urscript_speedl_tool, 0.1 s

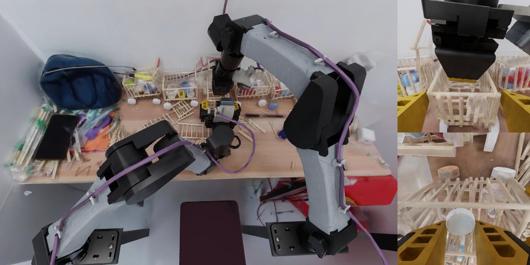R 84 456 432, -10 97 21, -2 21 -98, 28. L 86 465 370, 0 -7 100, 100 0 0, 80. Camera 540, 3 88 47, 100 -3 0

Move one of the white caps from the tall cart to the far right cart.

speedl(in_tool([-0.016, -0.034, -0.118, 0.21, -0.12, 0.00]), a=5) # right
rq_move(191) # right
speedl(in_tool([0.000, 0.000, 0.000, 0.00, 0.00, 0.00]), a=5) # left
rq_move(47) # left
